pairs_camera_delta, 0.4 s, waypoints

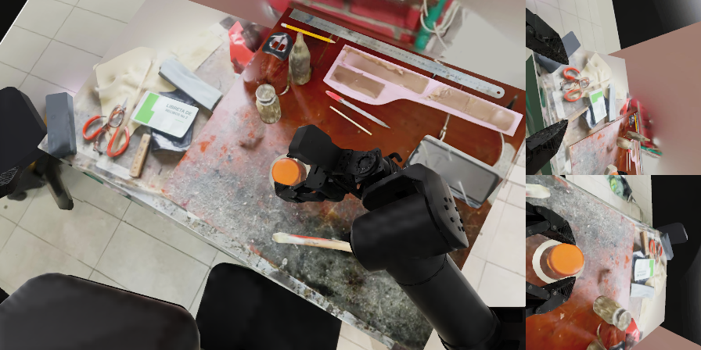R 42 -10 700, -53 -7 84, 42 -88 20, 60. L -471 -49 646, 55 -49 67, 79 55 -25, 95. Camera 704, -14 -29 -95

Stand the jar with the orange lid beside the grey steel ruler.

R: position x=+1 y=-1 z=-6 rotation rx=-0.6 ry=-0.1 rz=+0.1 grip=-41
